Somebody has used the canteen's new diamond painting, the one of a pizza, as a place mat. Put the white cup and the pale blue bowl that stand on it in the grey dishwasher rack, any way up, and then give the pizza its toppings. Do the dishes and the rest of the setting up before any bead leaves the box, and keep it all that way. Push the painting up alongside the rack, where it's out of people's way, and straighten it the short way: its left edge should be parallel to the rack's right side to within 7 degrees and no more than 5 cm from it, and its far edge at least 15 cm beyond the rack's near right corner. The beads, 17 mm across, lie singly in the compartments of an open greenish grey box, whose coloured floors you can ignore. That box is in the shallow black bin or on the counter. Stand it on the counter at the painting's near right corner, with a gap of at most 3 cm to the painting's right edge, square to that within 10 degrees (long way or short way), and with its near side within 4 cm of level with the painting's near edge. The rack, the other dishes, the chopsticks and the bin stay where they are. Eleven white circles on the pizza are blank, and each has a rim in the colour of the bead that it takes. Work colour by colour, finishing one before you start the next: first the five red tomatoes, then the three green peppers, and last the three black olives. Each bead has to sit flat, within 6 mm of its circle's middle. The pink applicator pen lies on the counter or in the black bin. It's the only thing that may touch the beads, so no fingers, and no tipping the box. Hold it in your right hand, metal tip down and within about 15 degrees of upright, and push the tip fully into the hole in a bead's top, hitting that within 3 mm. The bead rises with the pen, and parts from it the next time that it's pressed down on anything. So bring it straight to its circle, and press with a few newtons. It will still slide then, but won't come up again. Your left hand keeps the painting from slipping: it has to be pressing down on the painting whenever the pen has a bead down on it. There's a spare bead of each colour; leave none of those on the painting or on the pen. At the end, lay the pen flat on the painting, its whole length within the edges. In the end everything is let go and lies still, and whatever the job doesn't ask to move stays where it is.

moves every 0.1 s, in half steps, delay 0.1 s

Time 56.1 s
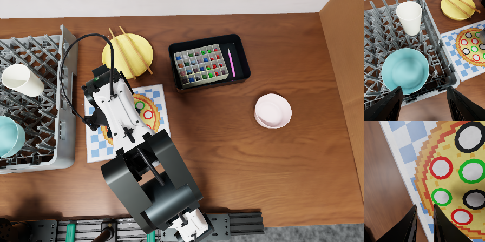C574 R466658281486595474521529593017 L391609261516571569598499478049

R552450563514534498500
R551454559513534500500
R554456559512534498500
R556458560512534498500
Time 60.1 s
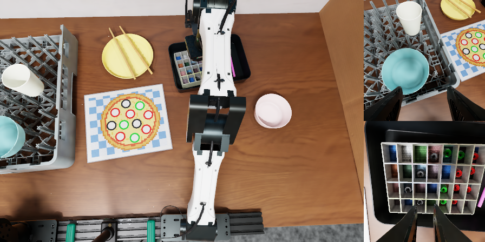C574 R521648342495599514596501527017 L391609261516571569598499478049

R498494501
R498494501
hold
hold
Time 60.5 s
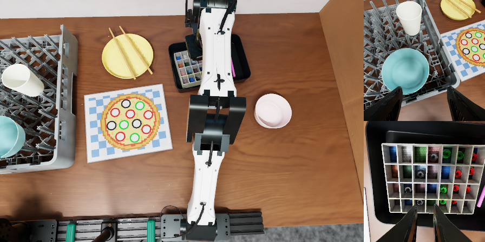C574 R521647342495599514596501527017 L391609261516571569598499478049

hold
R502520499501502502500
R502536499
R502548490498504501500
R503530485
R503510487
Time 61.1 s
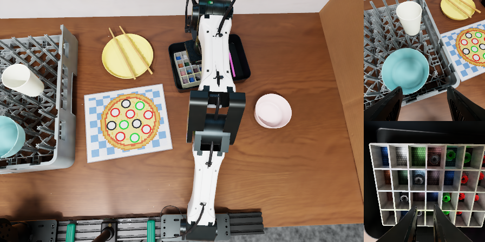C574 R521656343495599513597501526017 L391609261516571569598499478049

R502498493
R502496493
R502498493
R502500490
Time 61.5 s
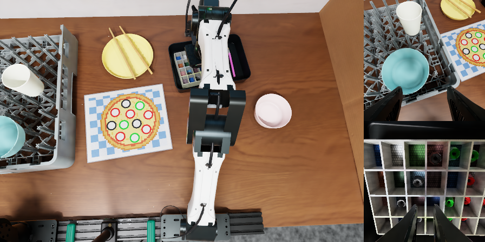C574 R521659343495599514597501525017 L391609261516571569598499478049

R502500493
R502502493
R502496493
R501490492
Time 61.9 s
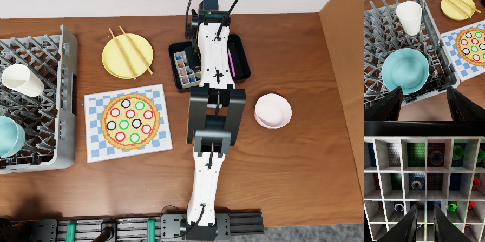C574 R521662343495599514597501525017 L391609261516571569598499478049

R502486493
R502486493
R502486493
R502486493
R502484496
